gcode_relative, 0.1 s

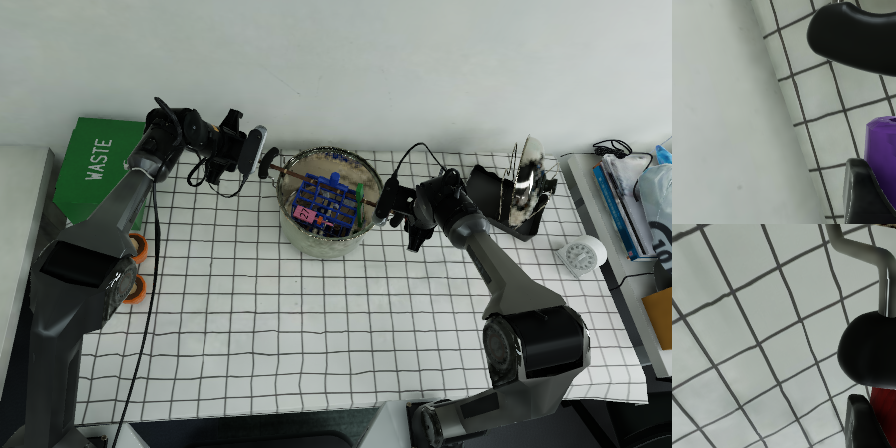R 368 -311 136, 27 -21 -94, 86 -39 33, 29. L 528 36 135, 37 -42 -83, -78 34 -52, 29. Camera -1 12 864, 44 -19 -88, -10 -98 16

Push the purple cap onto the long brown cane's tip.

T1 G91 G1 X-1.1 Y1.5 Z-1.0 A-0.1 B0.3 C0.5 S45.9
T2 G91 G1 X-1.8 Y-1.1 Z-1.1 A-0.2 B0.4 C-0.2 S45.5
